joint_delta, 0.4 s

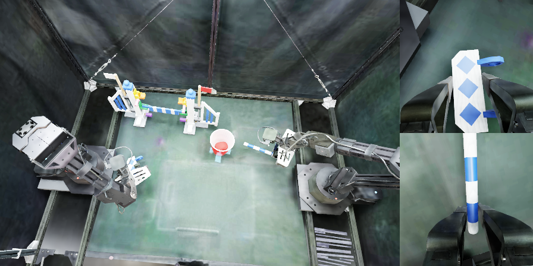R joints -38 -22 63 12 33 -29, 125 -285 50, 8 24 -97, 95 -32 0, 13. L joints -30 8 49 -149 -73 9, 24 301 43, 69 23 -69, 46 -87 17, 37. Camera -229 14 984, 42 2 -91, 8 -100 1

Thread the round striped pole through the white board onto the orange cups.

R500500500500500500487 L491482490495480513463
